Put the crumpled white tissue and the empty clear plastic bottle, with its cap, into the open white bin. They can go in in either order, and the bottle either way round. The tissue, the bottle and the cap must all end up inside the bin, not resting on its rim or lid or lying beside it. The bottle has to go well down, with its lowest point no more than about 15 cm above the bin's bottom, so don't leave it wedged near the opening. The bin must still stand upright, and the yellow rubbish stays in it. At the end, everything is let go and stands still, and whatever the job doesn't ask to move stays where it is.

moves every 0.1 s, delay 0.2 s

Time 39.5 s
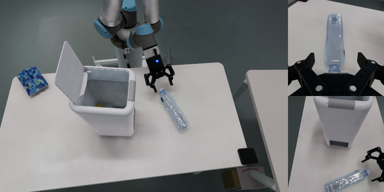C563 R535730372536560428589500545088

hold
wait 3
R501506498
R503512496
R504516494
R504515493
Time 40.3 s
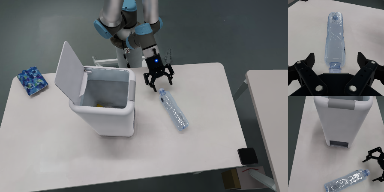C563 R536732372536560429589500545088

R503513494
R503513494
R503513494
R503514493
R503513493
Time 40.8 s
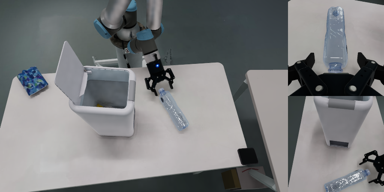C563 R537738370536560429589500545088

R503512494
R503511495
R502510496
R502509496
R501508496
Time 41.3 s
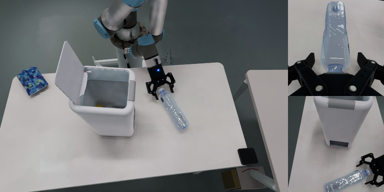C563 R539744367536560429589500545088

R501505497
R500502498500501500460
R500499499500501499460
R500499499500501500460
R501499500500500500460
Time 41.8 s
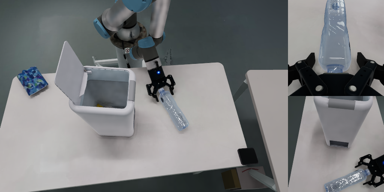C563 R539746366536560428589500545070

R500500500500500500460
R500500500500500500460
R500487500500500500460
R500475500
R500477500
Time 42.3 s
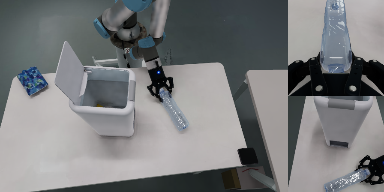C563 R539745366536560428589500545056

R500490500
hold
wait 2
R496488501501499500490
R493477502502499501490
R487456504503498502490
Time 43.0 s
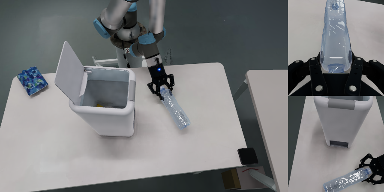C563 R539739366536560429589500545056

R484445506505498503490
R482435507505498503490
R483434506505498503490
R483435506505498503490
R482435505505498502490
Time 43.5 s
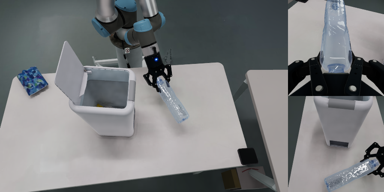C563 R532715369535567434588501548056

R482436506505498502490
R481436505505498503490
R479436505505498503490
R477436504505498503490
R475438503505498503490
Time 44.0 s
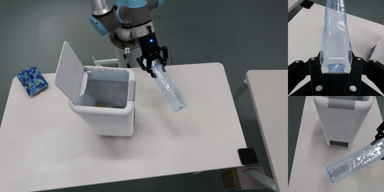C563 R524686371534574442586501551055

R473438502506498503490
R469440501506498504490
R467442501507498504490
R463445500507498505490
R461446499508499505490
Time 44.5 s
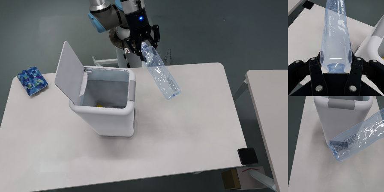C563 R511659373531581450584501554055

R457449497509499506490
R455452496510500506490
R452456495511500507490
R450458495512501508490
R447460494513501509490
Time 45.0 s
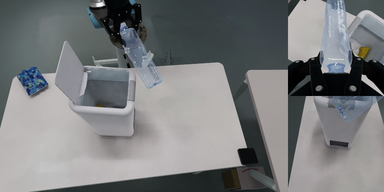C563 R491636372524590463584501555055

R445462494514502510490
R452469494512502510490
R460475495511502509490
R478487497506501505490
R490494499503501502490
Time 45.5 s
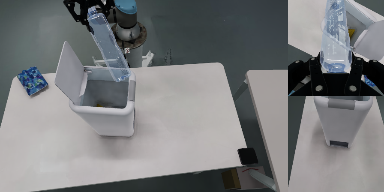C563 R470621369509598481585502553055

hold
hold
hold
hold
R501518489503499502490
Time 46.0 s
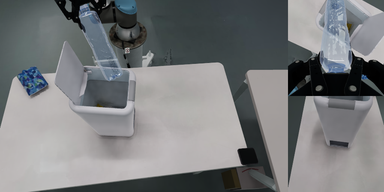C563 R467619369507598484585503552055

R503564463512496508490
R507621438522491516490
R506597452518493513490
R507609460519491514490
R505609469519491514490
R505596474517491512490
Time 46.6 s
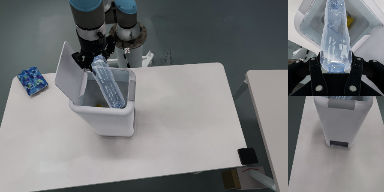C563 R469653352492600505580504560055

R502555488510495508490
R501519496503498503490
R501516497502499502490
hold
hold
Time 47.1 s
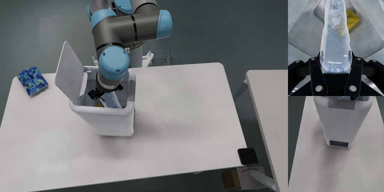C563 R470682345477595521574503567055

hold
hold
R500504500
R500508500
R500511501
R500511501
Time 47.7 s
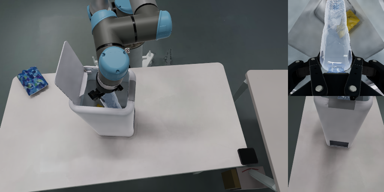C563 R470684345478595521574502567055

R500511500
R501511500
R501511500
R501512501
R501512500
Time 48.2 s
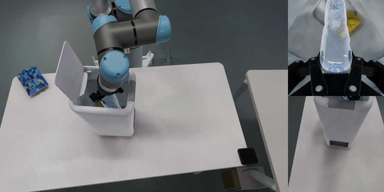C563 R470689345478595521574502567055

R501512500
R501512500
R501512500
R501513500
R501513500
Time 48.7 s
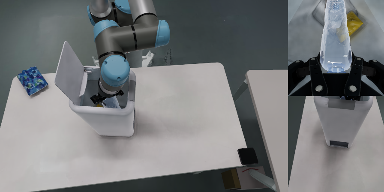C563 R470693345478595521574503567055

R501513500
R502513500
R502513500
R501514501
R501514501
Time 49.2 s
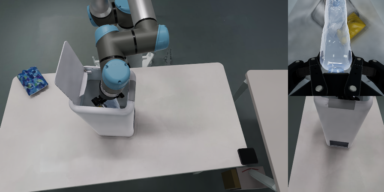C563 R471698345478595520574503567055

R501513501
R501512500
R501512501
R501512500
R501512501
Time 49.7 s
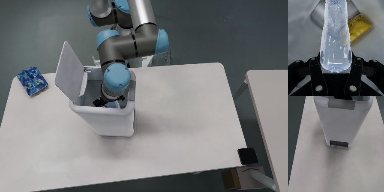C563 R471703345478595520574503567055

R501511500
R501509500
R501509500
R500500500
R500500500
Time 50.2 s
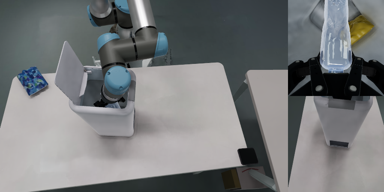C563 R471706345478595520574503567055

hold
hold
hold
R500501500500500500520
R500501500500500500520
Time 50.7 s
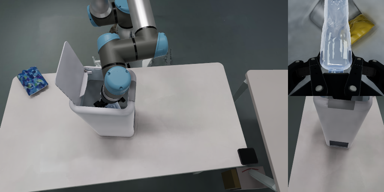C563 R470706345478595521574503567055

R500501500500500500520
R500500500500500500513
R501492499
R502483498498500500500
R502467496497500499500
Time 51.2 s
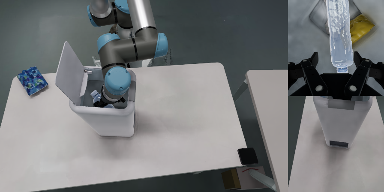C563 R471706345478595521574502567075

R501457495496501498500
R500443495496501496500
R499436497495502495500
R500430499494502494513
R501431501494502494513
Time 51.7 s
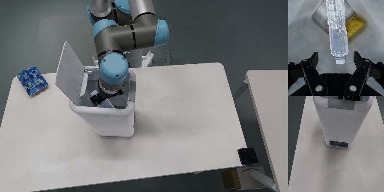C563 R471686344482597516575503566075

R503431502494501495512
R503431503495500495500
R502440502496500496500
R501450501497499497500
R500473500
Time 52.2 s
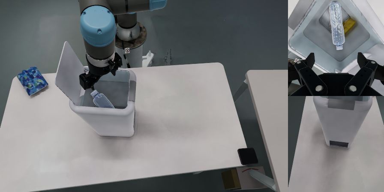C563 R472656344490599509576502565088

R500489500
hold
hold
hold
hold
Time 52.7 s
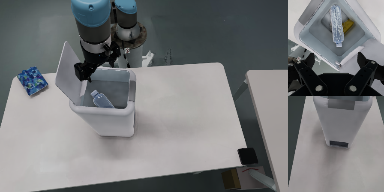C563 R472650344491599507576502565088

hold
hold
hold
hold
hold
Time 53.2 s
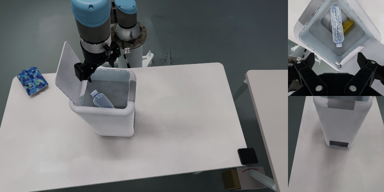C563 R472650344491599507576502565088

hold
hold
hold
hold
hold
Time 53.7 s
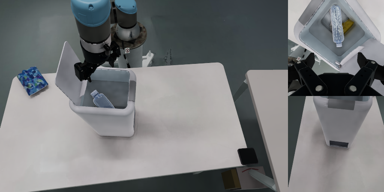C563 R472650344491599507576502565088

done
